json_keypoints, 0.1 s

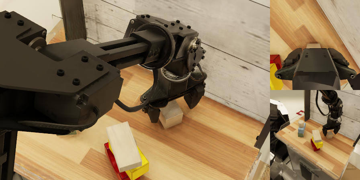R 348 -32 35, 2 -1 -100, 80 -60 2, 52. Camera 17 -154 612, 48 27 -84, 49 -87 0
{"arm": {"points": [345.0, -31.1, 154.7, 319.2, -10.1, 33.9, 376.6, -53.3, 35.5]}}

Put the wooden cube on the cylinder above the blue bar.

{"arm": {"points": [346.3, -30.9, 146.1, 318.3, -9.5, 25.9, 375.4, -53.1, 26.4]}}
